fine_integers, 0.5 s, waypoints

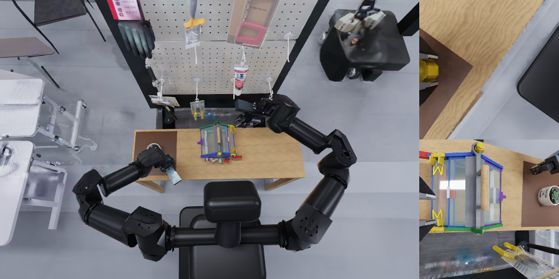R 496 -112 312, -1 50 -87, 100 3 0, 25. L 323 271 109, 0 0 -100, -58 82 0, 26. Camera 63 48 1354, 32 -1 -95, -3 -100 0
49586,-11222,31186,-18947,-19516,-5096,2481,32310,27122,10944,-9529,29897,57,2589

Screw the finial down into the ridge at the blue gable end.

49582,-11226,31181,-18950,-19508,-5086,2556,34245,12807,23820,-5001,30930,-38,0
